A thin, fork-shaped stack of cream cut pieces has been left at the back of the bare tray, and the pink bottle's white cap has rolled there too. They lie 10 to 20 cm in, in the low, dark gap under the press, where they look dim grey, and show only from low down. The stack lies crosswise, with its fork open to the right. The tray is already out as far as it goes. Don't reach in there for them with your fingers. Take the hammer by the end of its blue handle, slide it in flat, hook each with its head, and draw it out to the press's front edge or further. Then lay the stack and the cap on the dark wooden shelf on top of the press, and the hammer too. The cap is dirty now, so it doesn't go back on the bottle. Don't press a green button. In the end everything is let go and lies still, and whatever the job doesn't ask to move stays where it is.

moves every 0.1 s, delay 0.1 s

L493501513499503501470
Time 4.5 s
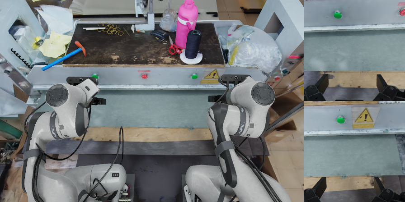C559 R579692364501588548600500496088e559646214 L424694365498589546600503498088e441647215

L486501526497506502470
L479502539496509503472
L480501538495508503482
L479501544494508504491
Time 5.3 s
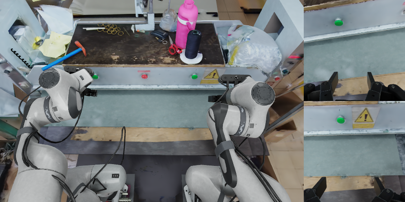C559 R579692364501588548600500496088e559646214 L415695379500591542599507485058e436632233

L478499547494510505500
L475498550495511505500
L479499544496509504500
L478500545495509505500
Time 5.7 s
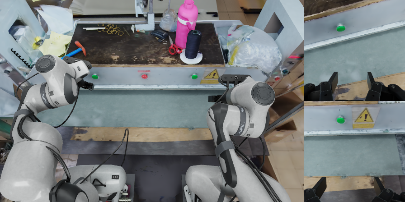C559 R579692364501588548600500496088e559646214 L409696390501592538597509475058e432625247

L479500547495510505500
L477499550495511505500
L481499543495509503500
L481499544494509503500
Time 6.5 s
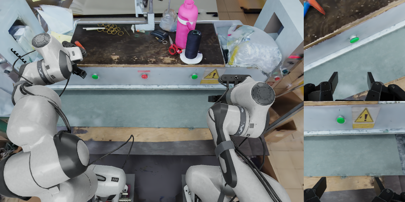C559 R579692364501588548600500496088e559646214 L395697412499595532590515458058e429620276

L483499544493510502500
L481498548493511502500
L484499541494509502500
L483500543494509502500
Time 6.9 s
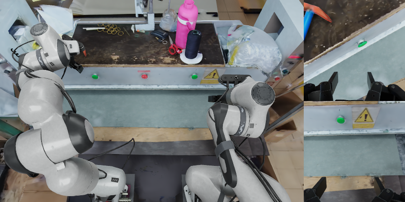C559 R579692364501588548600500496088e559646214 L389697422499596527585515450058e430621290

L482500544494510502500
L479499547494510503500
L481499540494508502500
L480500542494509503500
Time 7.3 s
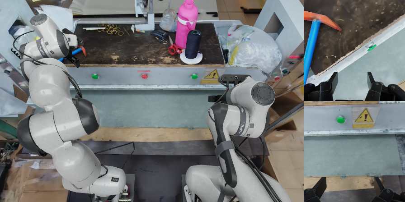C559 R579692364501588548600500496088e559646214 L384698433498597523580516442058e430625305

L479500544494510502500
L478499547494510502500
L481499541495509502500
L483500539495508502500
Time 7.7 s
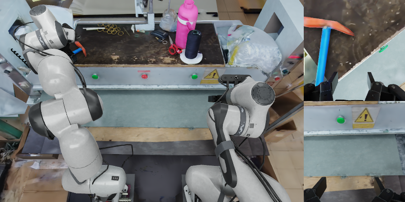C559 R579692364501588548600500496088e559646214 L378698443497598519574515435058e429632319

L487501535496507501500
L489499532496507501500
L490499528497506500500
L491498524497505500500
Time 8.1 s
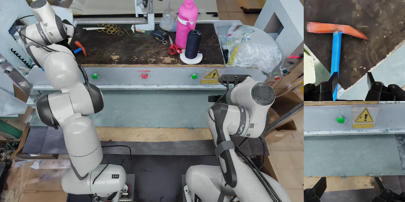C559 R579692364501588548600500496088e559646214 L373699451495599516570515430058e426640330

L493498520498505500500
L494498517498504500500
L496498515498504499500
L497498514498504499500
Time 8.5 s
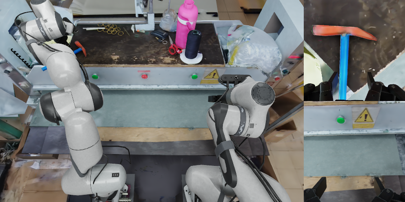C559 R579692364501588548600500496088e559646214 L371699455494599514567514428058e423647337

L496498514499504499500
L497499512499503499500
L499499509
L501499507
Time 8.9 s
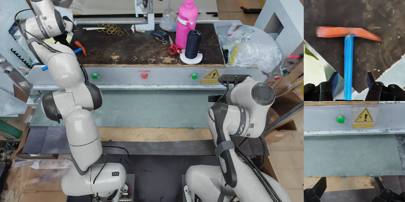C559 R579692364501588548600500496088e559646214 L369699458494599513566514426058e420652340

L502499505
L502498503
L502498502
L503498501
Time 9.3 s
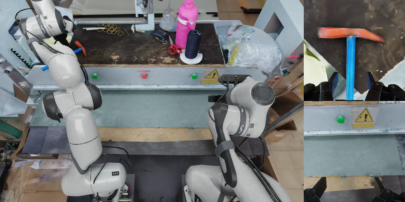C559 R579692364501588548600500496088e559646214 L369699459493599513565514426058e419655342

L502498502
L501498502
L501498502
L501498501
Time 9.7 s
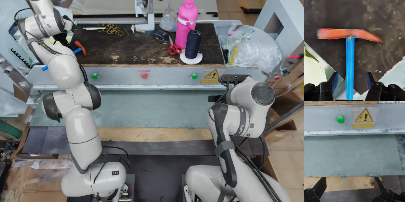C559 R579692364501588548600500496088e559646214 L369699459495599512565512425058e418657343

hold
hold
hold
hold
